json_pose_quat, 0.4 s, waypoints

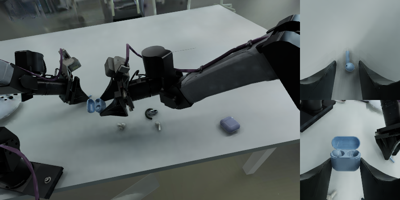R 197 223 100, -39 92 -5, 89 39 24, 45. L 312 378 19, 67 -46 -58, -57 -82 0, 37. Camera -85 -7 427, 68 21 -70, 19 -98 -10
{"right": {"position": [0.197, 0.223, 0.100], "rotation": [0.524, -0.326, -0.647, -0.448], "gripper": 0.045}, "left": {"position": [0.312, 0.378, 0.019], "rotation": [0.137, 0.850, -0.263, 0.436], "gripper": 0.037}}

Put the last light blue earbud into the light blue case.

{"right": {"gripper": 0.028}, "left": {"rotation": [0.138, 0.850, -0.263, 0.435], "gripper": 0.009}}
